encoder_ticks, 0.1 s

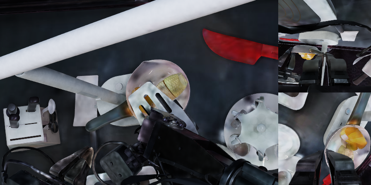R joints -22 14 13 -7 49 -55, 188 -61 77, 18 18 -97, 78 58 25, 2. L joints -10 15 39 -99 -63 32, 124 94 86, 83 -33 -46, 30 95 -14, 0. Camera 154 -202 731, 12 30 -95, 5 -95 -30
1792,2209,2197,1964,2602,1427,2,1929,2215,2497,920,1332,2415,0

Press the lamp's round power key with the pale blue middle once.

1804,2140,2195,1962,2648,1465,0,1951,2256,2439,884,1309,2435,0
